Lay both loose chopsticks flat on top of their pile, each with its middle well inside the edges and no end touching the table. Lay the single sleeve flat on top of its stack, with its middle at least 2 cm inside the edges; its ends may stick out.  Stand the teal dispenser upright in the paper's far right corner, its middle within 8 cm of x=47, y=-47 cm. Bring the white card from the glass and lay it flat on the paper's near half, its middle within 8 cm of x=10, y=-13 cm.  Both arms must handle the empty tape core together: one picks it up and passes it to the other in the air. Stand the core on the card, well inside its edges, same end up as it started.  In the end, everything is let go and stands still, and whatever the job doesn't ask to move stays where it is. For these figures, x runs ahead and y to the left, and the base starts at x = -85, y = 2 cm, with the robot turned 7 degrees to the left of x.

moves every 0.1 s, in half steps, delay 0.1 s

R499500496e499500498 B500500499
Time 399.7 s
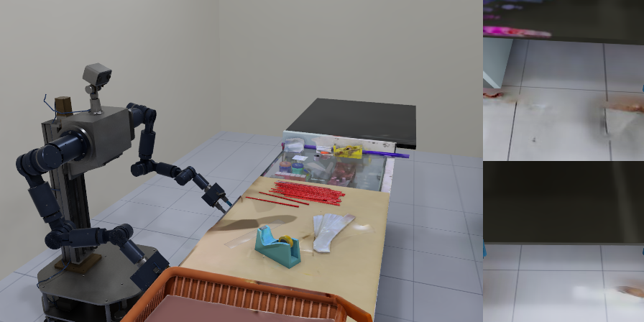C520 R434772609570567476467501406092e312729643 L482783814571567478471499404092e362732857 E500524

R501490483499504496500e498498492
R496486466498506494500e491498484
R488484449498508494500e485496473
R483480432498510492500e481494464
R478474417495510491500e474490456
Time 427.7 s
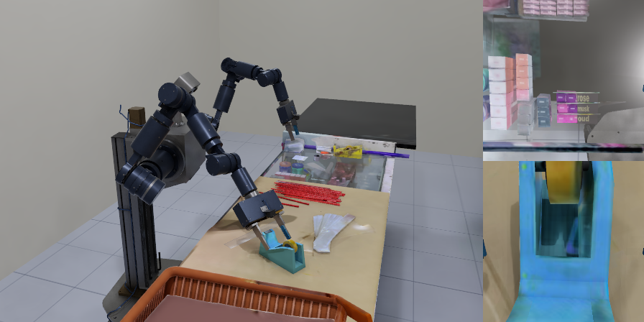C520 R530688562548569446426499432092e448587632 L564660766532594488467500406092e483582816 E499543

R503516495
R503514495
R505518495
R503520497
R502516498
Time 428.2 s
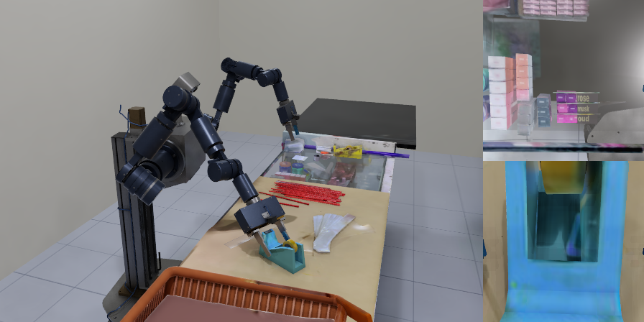C520 R531693561548569446426499432092e452588629 L564660766532594488467500406092e483582816 E499543

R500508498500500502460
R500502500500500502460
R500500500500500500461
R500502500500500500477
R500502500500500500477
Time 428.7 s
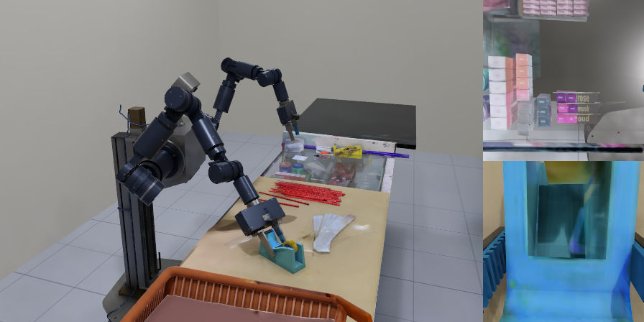C520 R531694561548570447426499432058e453589628 L564660766532594488467500406092e484582816 E499543

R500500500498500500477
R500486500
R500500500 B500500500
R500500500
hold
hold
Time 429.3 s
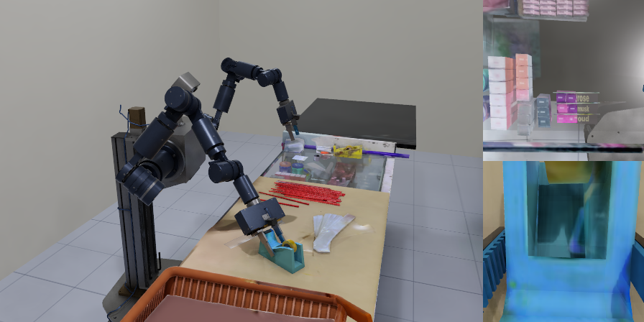C520 R531694561547570447426499433059e453589629 L564660766532594488467500406092e484582816 E499543

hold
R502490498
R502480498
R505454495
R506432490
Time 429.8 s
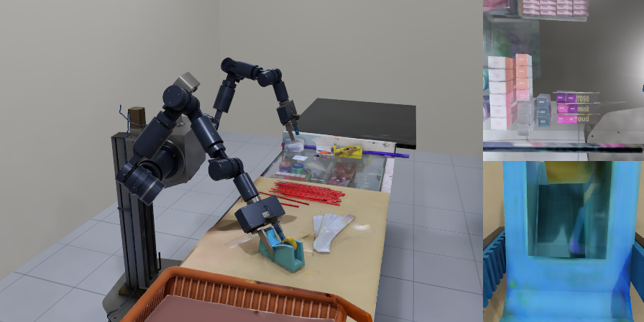C520 R531691561547570447426499433059e451588630 L564660766532594488467500406092e484582816 E499543

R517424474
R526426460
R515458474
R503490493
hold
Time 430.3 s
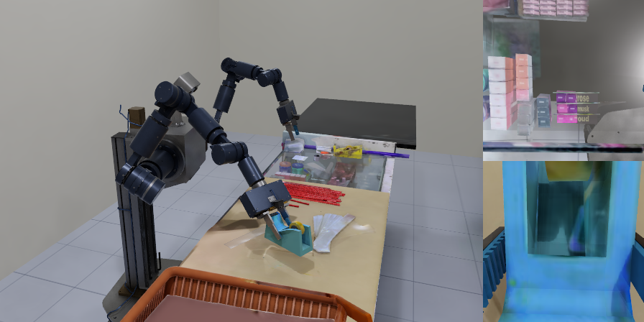C520 R535675555548569446426499433059e447586630 L564660766532594488467500406092e484582816 E499543

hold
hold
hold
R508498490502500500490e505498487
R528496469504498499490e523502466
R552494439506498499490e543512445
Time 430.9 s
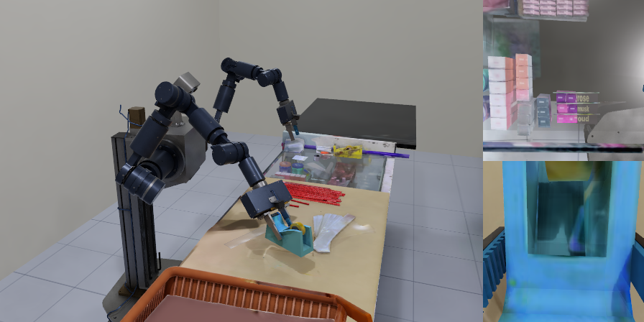C520 R536675553548570447427499432059e449587627 L564660766532594488467500406092e484582816 E499543

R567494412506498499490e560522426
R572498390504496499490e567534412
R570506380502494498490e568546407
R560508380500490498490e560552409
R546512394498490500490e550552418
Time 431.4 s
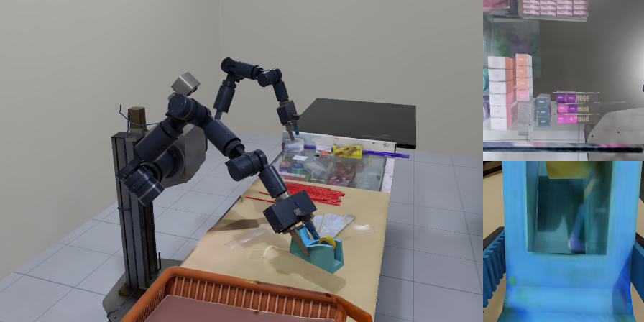C520 R554674528552571452431501428059e463594608 L564660766532594488467500406092e484582816 E499543

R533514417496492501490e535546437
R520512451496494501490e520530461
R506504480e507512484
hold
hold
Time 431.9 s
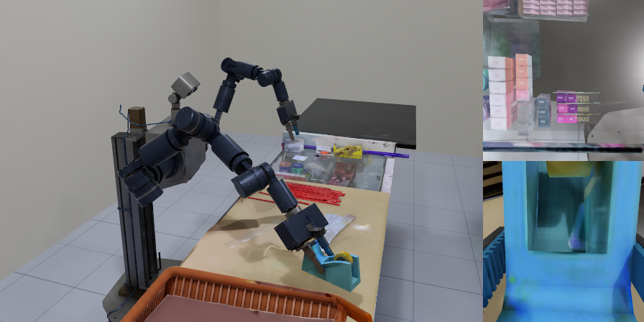C520 R560676512554570453435499424059e470602596 L564660766532594488467500406092e484582816 E499543

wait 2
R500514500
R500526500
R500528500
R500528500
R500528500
